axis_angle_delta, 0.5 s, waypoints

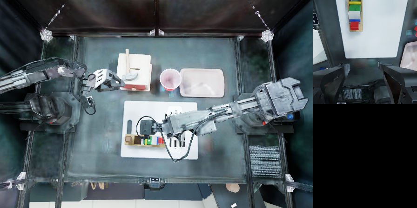R -108 -87 232, 0 -13 -99, 100 -5 0, 51. L 68 141 226, -11 -70 -71, 4 -71 70, 36. Camera -176 -12 974, 23 1 -97, 1 -100 -1

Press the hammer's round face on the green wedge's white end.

right position: 1.3 -4.0 3.2; rotation: -0.15 0.06 -0.99 1.1; gripper: 5.2
left position: 5.6 -0.7 -1.2; rotation: 0.92 0.33 0.21 13.3; gripper: 3.7
